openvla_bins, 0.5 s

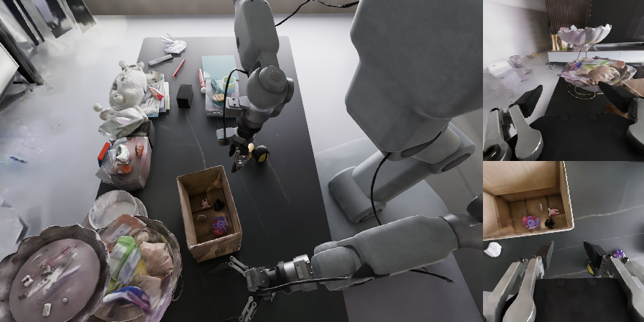R -28 5 863, -27 58 77, -16 -82 56, 61. L -74 321 645, -95 31 10, -21 -83 52, 100. Camera 894, 0 -56 -83

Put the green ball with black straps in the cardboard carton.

158 107 160 129 136 130 180 128 128 128 128 128 128 255
